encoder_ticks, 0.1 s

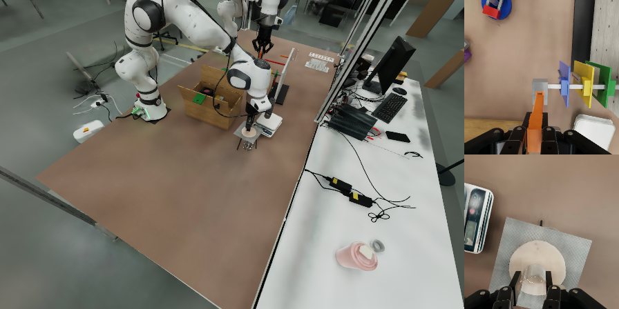R joints 3 24 2 -105 0 128 -5, 638 -460 152, -1 0 -100, 20 -98 0, 35. L joints -42 31 -10 -73 4 106 -147, 484 -10 309, 2 -8 -100, 99 11 1, 15. Camera 847 -1159 868, -23 55 -81, 88 47 7
2084,2317,2075,857,2046,3505,1993,35,1574,2396,1931,1218,2092,3257,375,15

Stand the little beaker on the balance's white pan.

2085,2313,2076,867,2047,3491,1993,0,1574,2396,1931,1217,2092,3257,375,0
